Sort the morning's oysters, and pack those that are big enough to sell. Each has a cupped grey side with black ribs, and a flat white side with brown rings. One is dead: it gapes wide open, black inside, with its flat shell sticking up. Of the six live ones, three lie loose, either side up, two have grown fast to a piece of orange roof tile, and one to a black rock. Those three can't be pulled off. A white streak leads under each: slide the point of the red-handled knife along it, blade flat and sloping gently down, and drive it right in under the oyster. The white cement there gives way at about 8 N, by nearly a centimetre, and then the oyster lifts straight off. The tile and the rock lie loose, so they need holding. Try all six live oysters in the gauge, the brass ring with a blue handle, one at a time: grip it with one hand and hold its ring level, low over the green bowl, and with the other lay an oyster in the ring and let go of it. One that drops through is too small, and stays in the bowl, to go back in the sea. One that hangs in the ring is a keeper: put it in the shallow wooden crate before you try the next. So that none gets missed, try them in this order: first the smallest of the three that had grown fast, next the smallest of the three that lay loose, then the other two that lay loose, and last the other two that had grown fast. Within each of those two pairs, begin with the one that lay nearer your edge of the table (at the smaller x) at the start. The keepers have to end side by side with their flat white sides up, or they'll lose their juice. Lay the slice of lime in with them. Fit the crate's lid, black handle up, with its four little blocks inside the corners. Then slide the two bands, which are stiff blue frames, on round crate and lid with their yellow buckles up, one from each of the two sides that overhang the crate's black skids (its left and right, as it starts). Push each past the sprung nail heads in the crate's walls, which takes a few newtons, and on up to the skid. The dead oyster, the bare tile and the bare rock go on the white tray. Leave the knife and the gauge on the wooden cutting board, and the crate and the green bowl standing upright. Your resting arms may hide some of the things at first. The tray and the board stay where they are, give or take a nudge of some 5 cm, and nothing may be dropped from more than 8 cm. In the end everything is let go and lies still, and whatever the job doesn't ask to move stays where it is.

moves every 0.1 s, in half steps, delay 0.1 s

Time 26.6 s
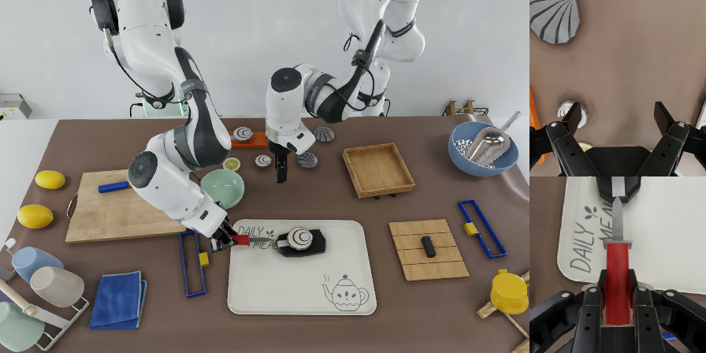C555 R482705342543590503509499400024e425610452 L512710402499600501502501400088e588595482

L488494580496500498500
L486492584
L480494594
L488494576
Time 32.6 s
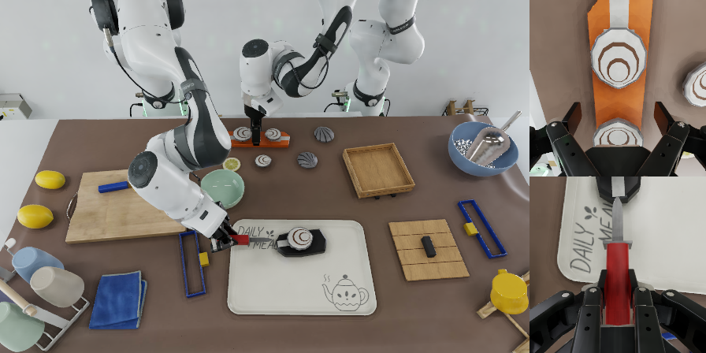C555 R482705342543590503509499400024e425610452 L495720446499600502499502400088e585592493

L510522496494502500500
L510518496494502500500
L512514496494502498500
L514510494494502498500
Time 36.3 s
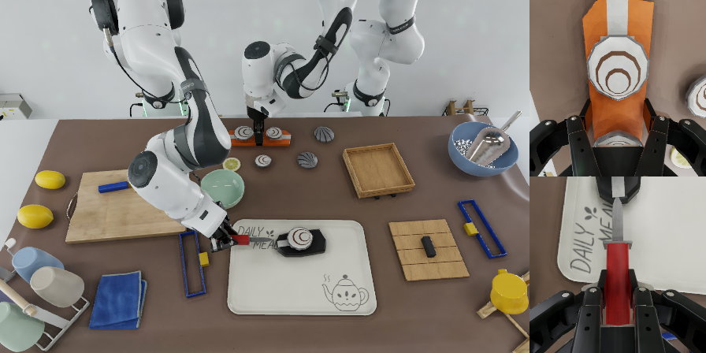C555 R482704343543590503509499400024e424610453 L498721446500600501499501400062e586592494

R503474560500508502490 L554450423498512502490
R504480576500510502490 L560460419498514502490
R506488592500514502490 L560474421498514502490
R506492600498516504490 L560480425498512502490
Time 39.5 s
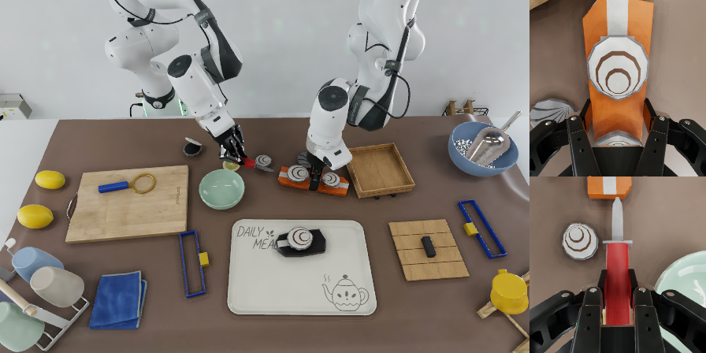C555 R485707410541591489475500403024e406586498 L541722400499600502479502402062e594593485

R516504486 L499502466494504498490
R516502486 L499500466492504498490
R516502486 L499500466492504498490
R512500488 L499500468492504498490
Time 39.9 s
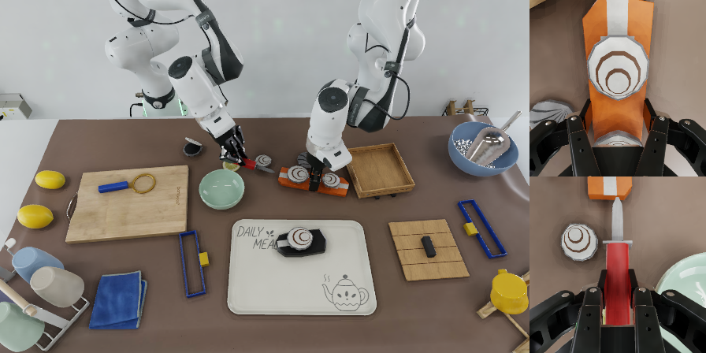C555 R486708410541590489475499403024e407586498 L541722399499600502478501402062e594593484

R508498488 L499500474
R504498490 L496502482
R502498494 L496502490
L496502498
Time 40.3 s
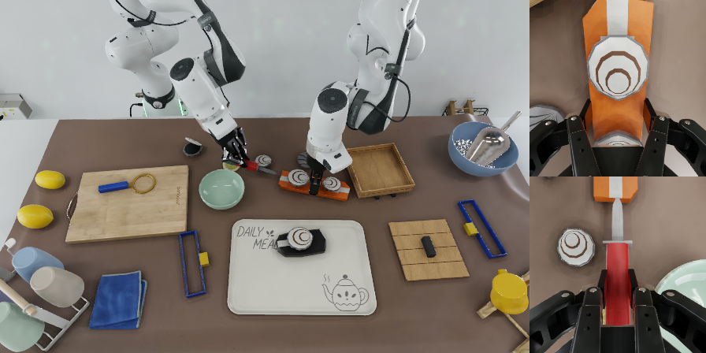C555 R487708408542590488476499403024e408586496 L541722396500600499476499403062e593594483

hold
R500498504 L498498504
R498498504 L500496504
R498498504 L500496504
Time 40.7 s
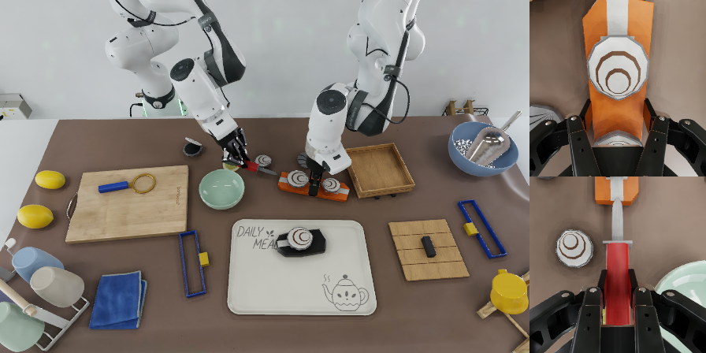C555 R487708408542590488476499403024e409587496 L540723395500600499477499403062e593594482

R498498504 L502496502
R498498504 L502496502
R498498504 L504496502
R498498504 L502496502
R498498504 L502496502
L502496504
L502496504
L502498504
L502498504
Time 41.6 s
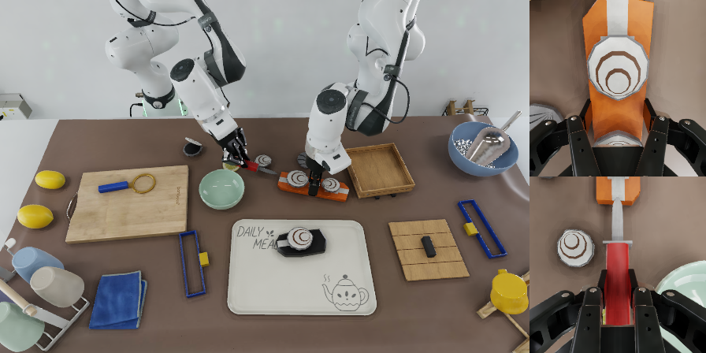C555 R487709408542590489476499403024e408587496 L540722395500600499477499403062e593594482

L502500504
L504500504
L504502504
L504502504
L504502504
L502500504
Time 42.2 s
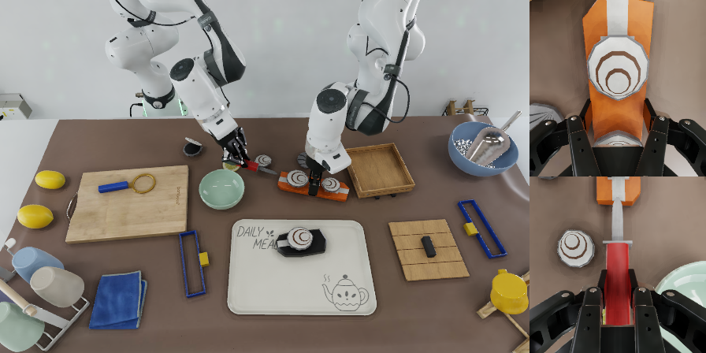C555 R488708408542590489476499403024e408586496 L540722395500600499477498403062e593594482

hold
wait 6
R508510496500502504490 L500506500
R516520492502500506490 L500510500
R524528491502500508490 L500512500
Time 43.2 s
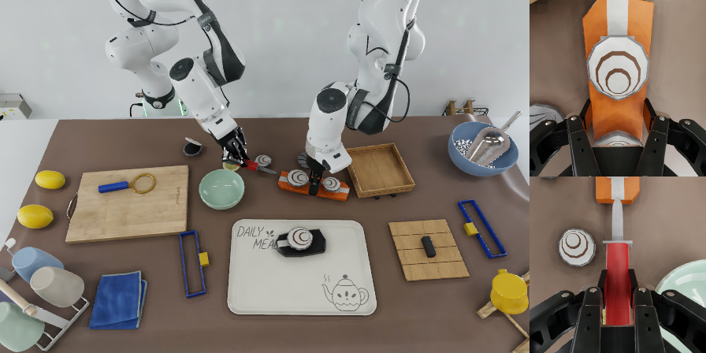C555 R487708408542590489475500403024e408587496 L541722396500600499477499403062e593594483

R530536487502498512490 L500514498
R530534485502498510490 L498512496
R536530479502498508490 L496512494
R537524477500500508490 L496510492
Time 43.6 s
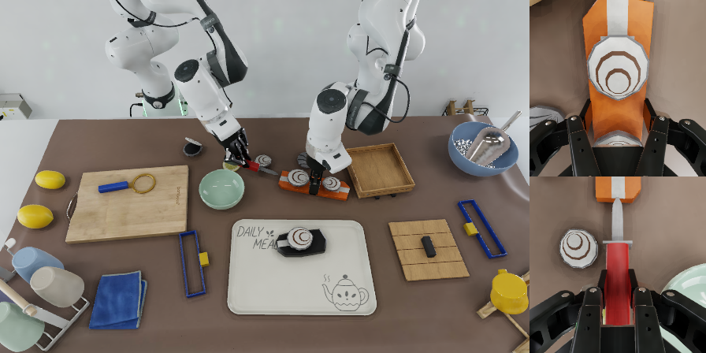C555 R489711409540591490476500403024e410587495 L541723397500600499477499403062e593594483

R533520477500500506490 L496510492
R534518481 L496510492
R534516481 L496510492
R534516481 L496508492
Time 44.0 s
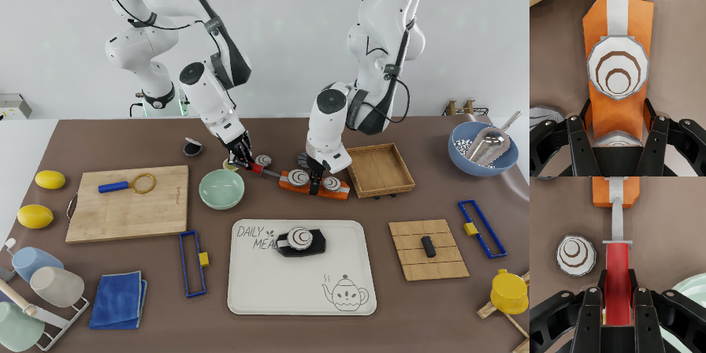C555 R491711408539592491475501403024e412587493 L541723397500600499477499403062e593594483

R536516481 L496508492
R536516483 L496508494
R530516483 L498508496
R526516485 L498508496
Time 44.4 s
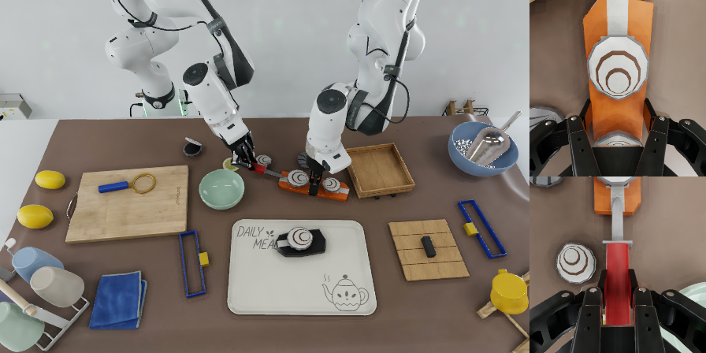C555 R493711407539592491475501403024e413588492 L541723396500600498477499403062e593594483

R522516484 L498508496
R520516486 L498508496
R518516486 L498508496
R518516486 L498508496
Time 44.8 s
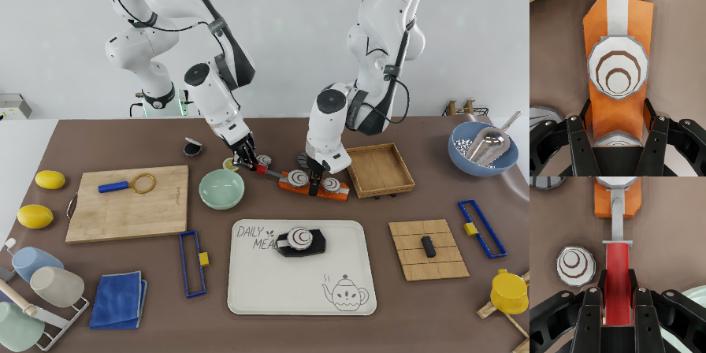C555 R494711407539592491475500403024e414588491 L541723396500600498477498403062e593594483

R518516488 L498508496
R514512490 L498508496
R508508492 L498508498
R502502494 L498508498
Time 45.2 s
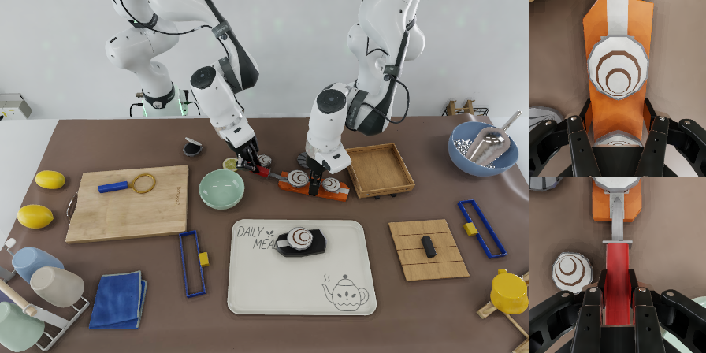C555 R497713406537592491476500403024e416589489 L541723396500600498477498403062e593594483

L498508498
R494498502 L498508498
R494498504 L498508498
R494498504 L498508498
R494498504 L498508498
R494498504 L498508498
R494498504 L498508498
R494498504 L498508498
R494498504 L498508498
R494498504 L498508498
R494498504 L498508498
R496498504 L498508498
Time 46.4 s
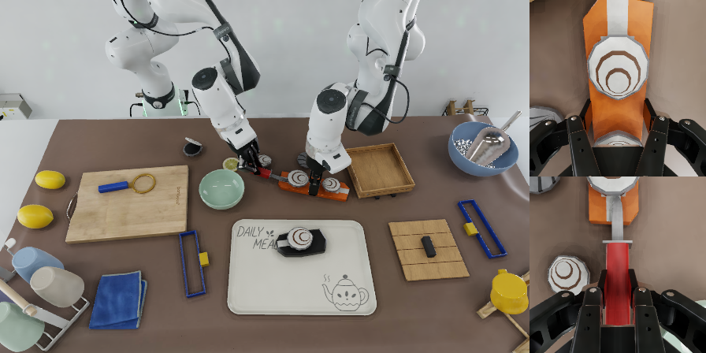C555 R497713405537592490476500403024e417589488 L541723396500600498477498403062e593594483

R496498504 L498508498
R496498504 L498508498
L498508498
L498508498
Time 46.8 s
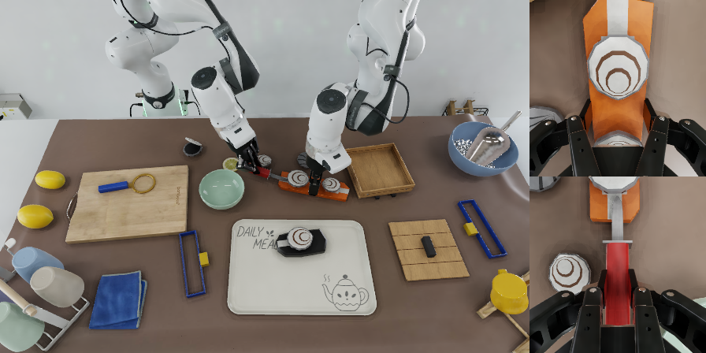C555 R496713406537592490476500403024e416589489 L541723396500600498477498403062e593594483

L498508498
L498508498
L498508498
R502504496 L498508498
R504512496 L498508498
R506516496 L498508498
R510520494 L498508498
R518520492 L498508498
R524520491 L498508498
R532520489 L498506498
R540520487 L498508498
R546518485 L494508498
R548518483 L490508500
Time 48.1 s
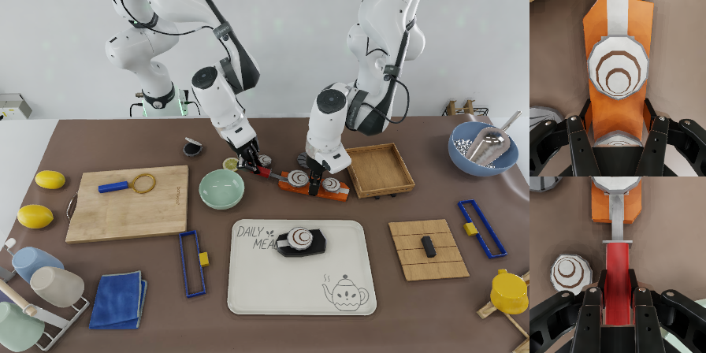C555 R498714406537592490476500403024e417589489 L541723396500600498477498403062e593594483

R550516481 L486508500
R548514481 L482508502
R554512481 L476508503
R560510481 L472508505
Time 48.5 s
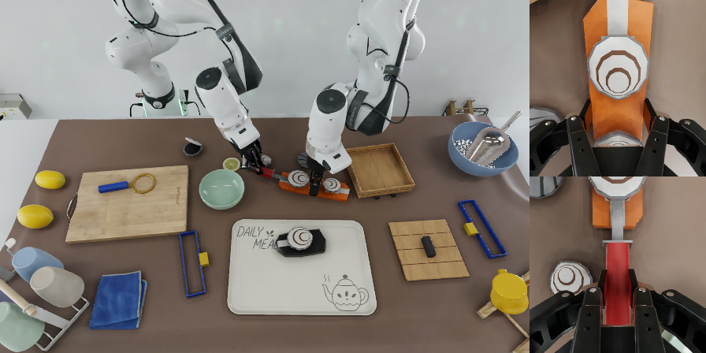C555 R499714405537593490476499403024e418589488 L541723396501600498478498403062e593594482

R566508479 L468508507
R570506480 L464508507
R570502480 L464508509
R568500480 L464508509
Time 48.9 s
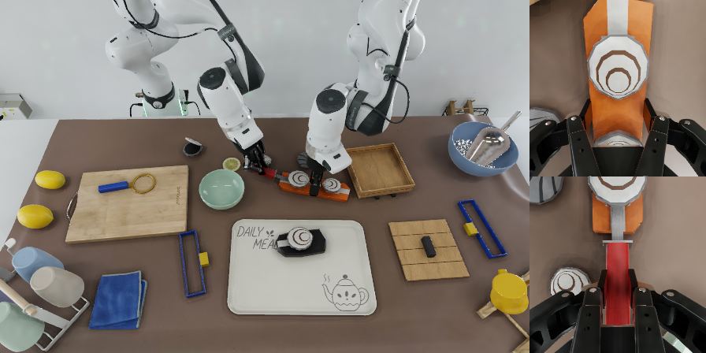C555 R501713405536593490476499403024e419590487 L541723395501600497478498403062e593594482

R570498482 L462508509
R572494480 L460508511504502504490
R576492480 L460508511504502504490
R576492480 L460508511504502504490
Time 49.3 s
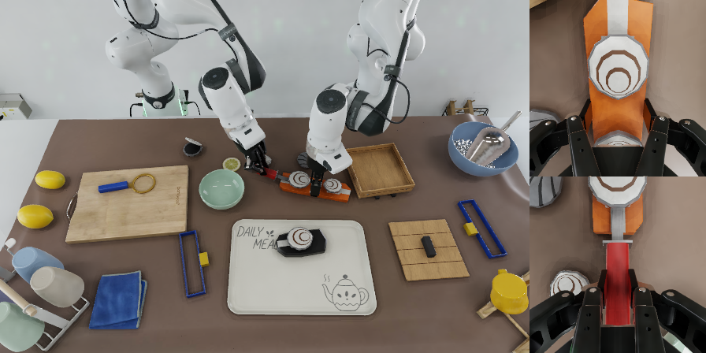C555 R502713404535593491475499403024e419590486 L542723395501600497478498402062e593594482

R574494482 L458508513504504504490
R572496482 L456508513504504504490
R570498484 L456508515504504504490
R570500484 L456508515504504504490
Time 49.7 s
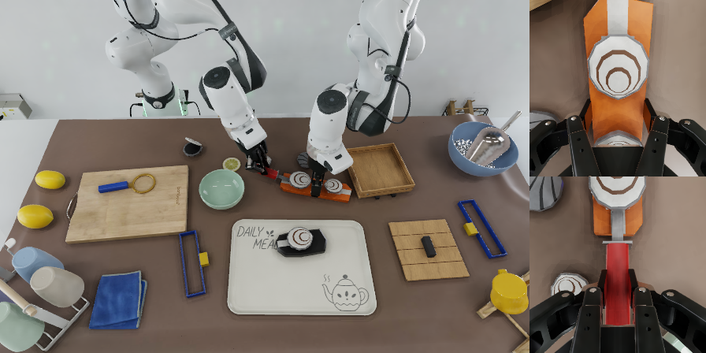C555 R503712404535593491475500403024e419590487 L542723395501600497478498402062e593594482

R570500484 L456508515504504504490
R570500484 L456508515504504504490
R570500484 L456508515504504504490
R570500484 L456508515504504504490
R552500489 L462506513504504504490
R532498493 L466504511504504504490
R512498498 L472504511504504504490
R492498504 L478502510504504504490
R472496509 L482502508504504504490
R454496515 L488502508504504504490
R440492519 L488502508504504504490
R434488521 L488502508504504504490
R434480521 L488502508504504504490
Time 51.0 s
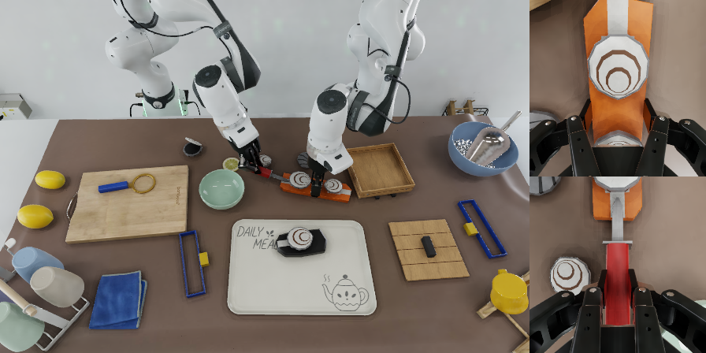C555 R495712406535593490475499403024e415588490 L542723395501600497478497402062e593594482

R437472523 L488502508504504504490
R452472519 L488476508504504504490
R466476517 L488450508504502504490
R484484514 L492420508504512502490
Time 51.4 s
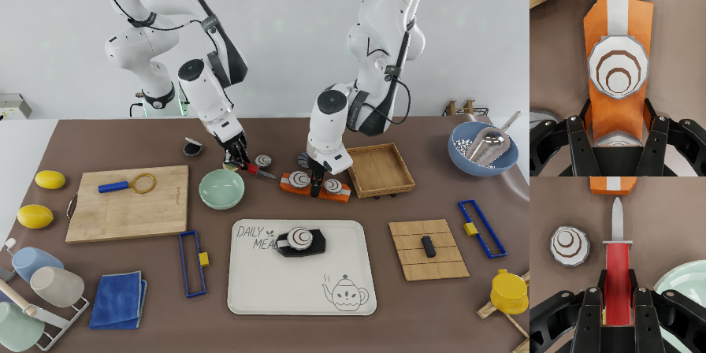C555 R486709407535593489474498403024e409587495 L541723395500600498477498403062e594594483

R496490510 L498394508502522500490
R502496506 L504398508502548500490
R504498502 L508414510500570500490
R506498502 L510436514500586500490
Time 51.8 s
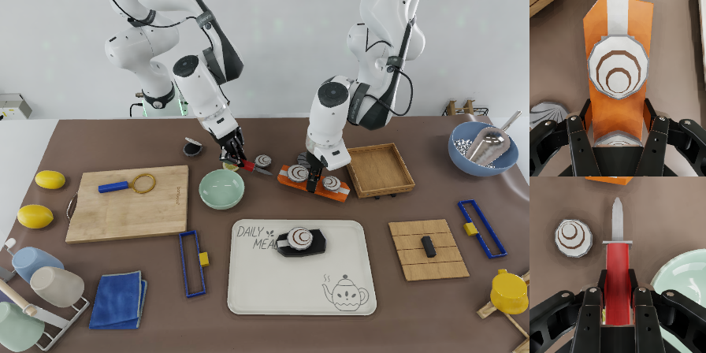C555 R485708408535593489474498403024e407586497 L539714394499600499457498410062e594593485

R506496502 L510454514502590498490
R506496500 L512460514502592498490
R504496500 L512460512502594498490
R504496498 L510458510500594498490
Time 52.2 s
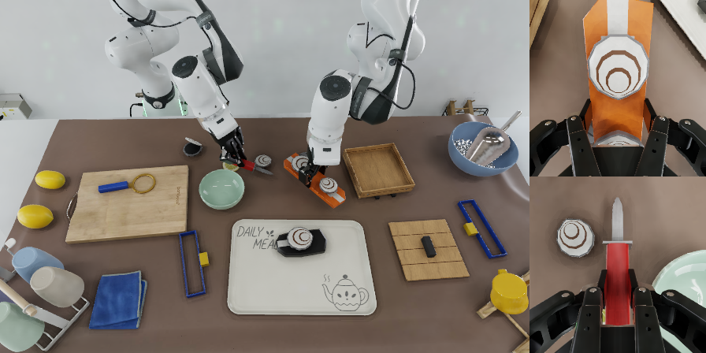C555 R485708409537593490476499403024e407586497 L540712395499600499419498442062e595592487

R504496498 L510456510500594498490
R504496498 L510456512500594498490
R504496498 L510456512502596498490
R504498498 L512458512502596498490
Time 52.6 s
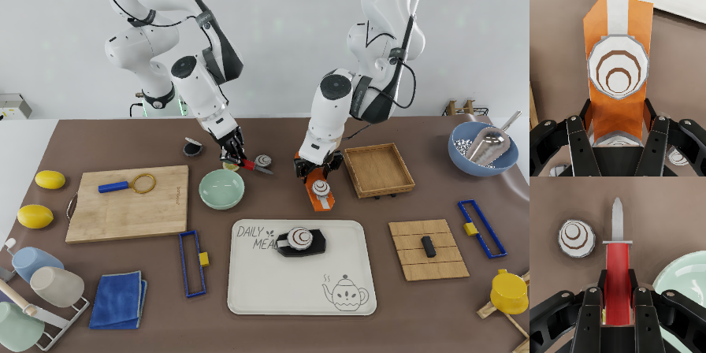C555 R485708409537592490476500403024e407586497 L540711395499600499401499489062e595592487

L512460510502594498490
L512464510500594498490
L510466510500594498490
L510468512500596498490
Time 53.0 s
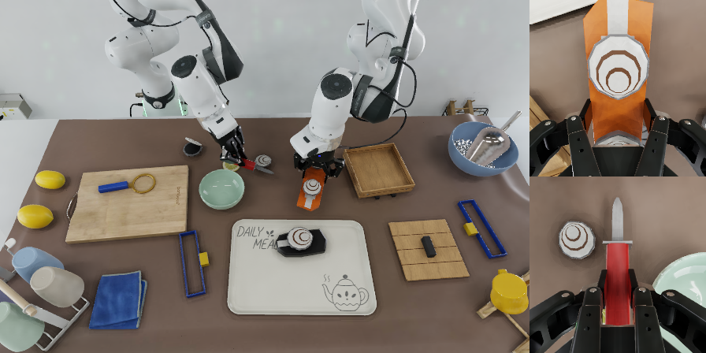C555 R485708409537592490476500403024e407586497 L540710395499600500408499540062e595592488

L510472510500596498490
L512474510500594498490
L512478510502594498490
L512482510502594498490
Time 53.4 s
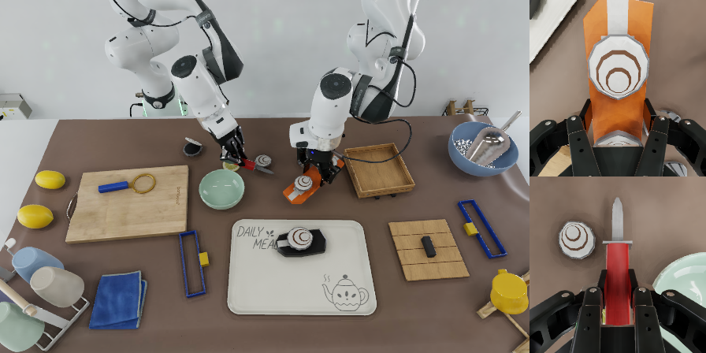C555 R485708409537592490476500403024e407586497 L540710394499600500435500576062e595592488

L512486510502596498490
L510488510502594498490
L510490510502592498490
L510490508500582498490
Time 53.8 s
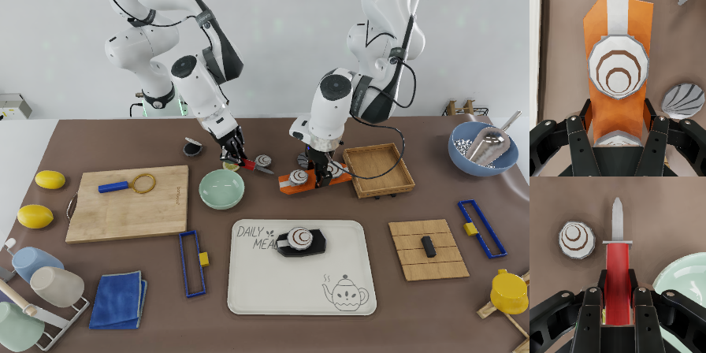C555 R485708409537592490476500403024e407586497 L540711395500600500480500598062e595592487

L510490508500572498490
L510490506500554498490
L510492506500540498490
L512500504498522498490
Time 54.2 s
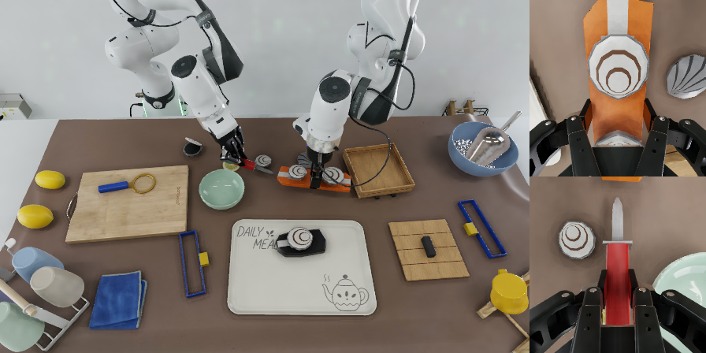C555 R485708409537592490476500403024e407586497 L540712395500600501519499598062e594592486

L512506504498512500490
L512512502
L512516502
L512516500
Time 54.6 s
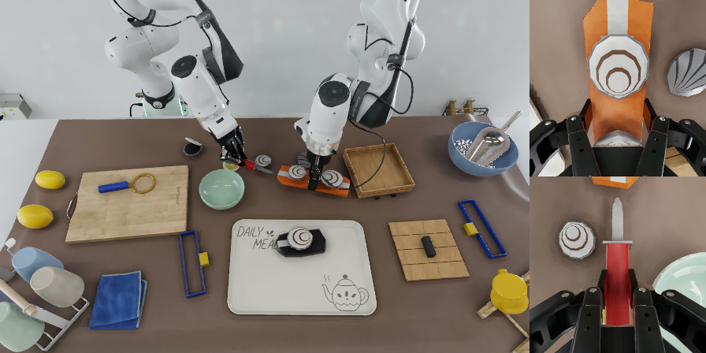C555 R485708409537592490476500403024e407586497 L540715395499600502524499597062e594593485

L512516500
L512516498
L514516498
L514512498
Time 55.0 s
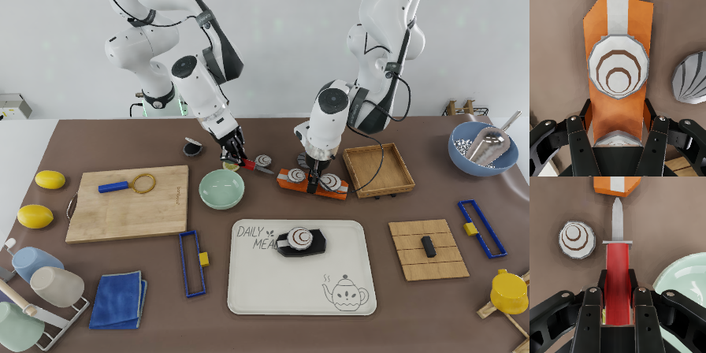C555 R485708409537592491476500403024e407586497 L539720396499600502524498597062e594594482

L516508496496500496490
L516500496496500496490
L516492496494500496490
L516492496494500496490
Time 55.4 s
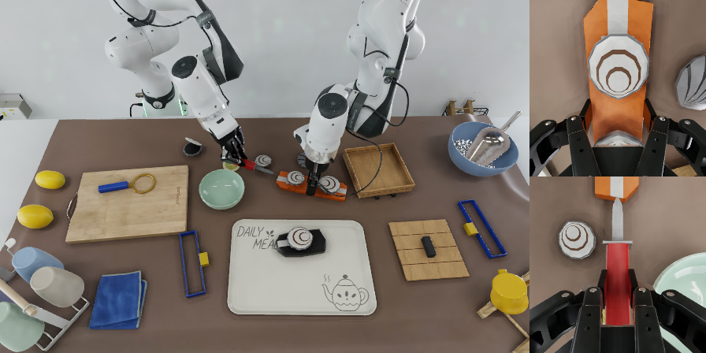C555 R485708409537592491476500403024e407586497 L539723396498600502524498597062e593595481

L516492496496500496490
L518492498496500494490
L518492498496500494490
L516492498496500496490
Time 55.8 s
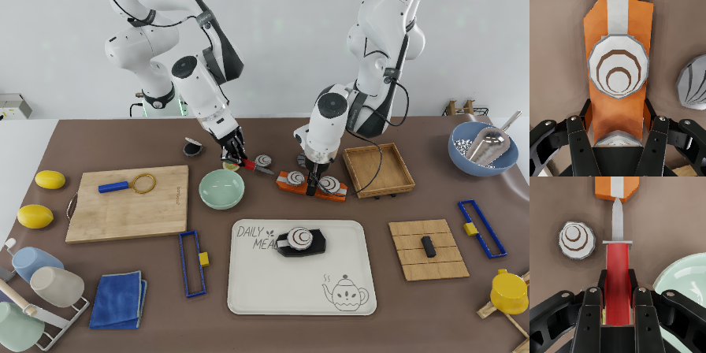C555 R485708409537592490476500403024e407586497 L539723396499600502525499597062e593595481

L514492500
L510492502
L506492504
L504492506
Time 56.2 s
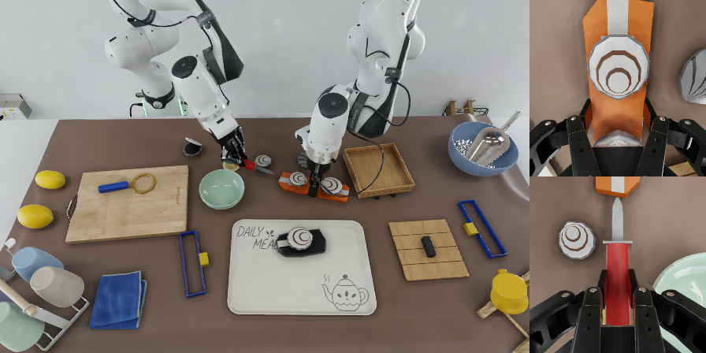C555 R485708409537592491476500403024e407586497 L541723395500600501524499597062e594594481

L500492504
L498492502
L496494500
L496496498
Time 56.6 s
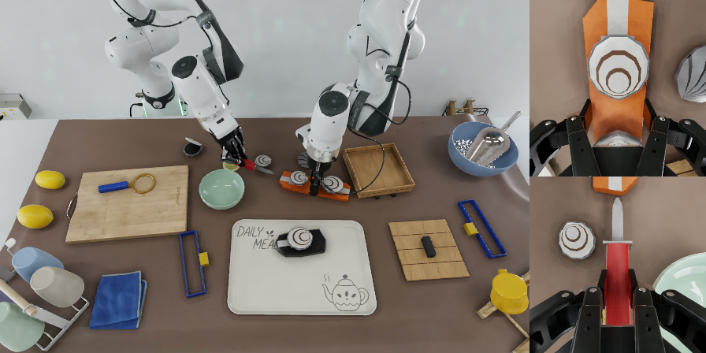C555 R485708409537592491476500403024e407586497 L541723396500600500524500597062e594594482

L496498498
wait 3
R510508498 L498504498
R522518496500500498490 L498508498
R532526495 L498510500
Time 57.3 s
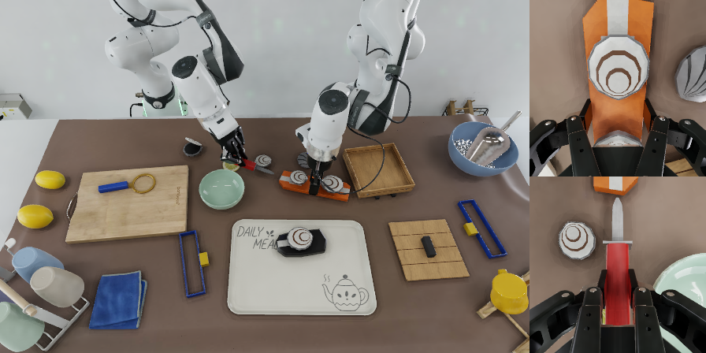C555 R486708409537592491476500403024e408586496 L541722396500600500524500597062e594594482

R536532493498500496490 L498514500
R528526493 L498514500
R526520491 L498512498
R524514493 L498512498
